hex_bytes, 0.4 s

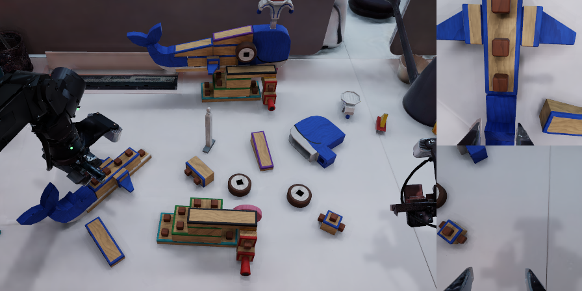R 341 540 333, -6 82 57, 100 0 9, 39. L -260 611 429, 1 100 9, 80 5 -60, 27. Camera 707, 1 77 64, 100 -1 0

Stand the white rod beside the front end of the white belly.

800800800800800800906A3290A7E18A098A781B44
